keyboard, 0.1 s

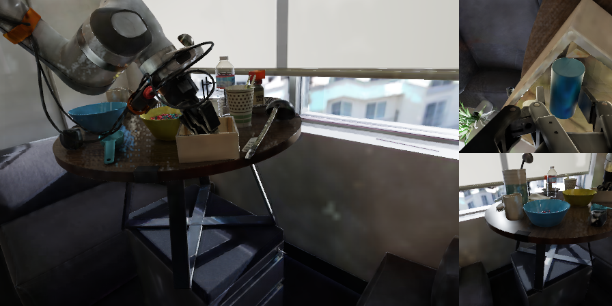R -47 209 574, 48 87 -8, -51 35 79, 41. Camera 235, -2 38 92, 100 6 0

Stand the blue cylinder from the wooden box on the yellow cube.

> x40
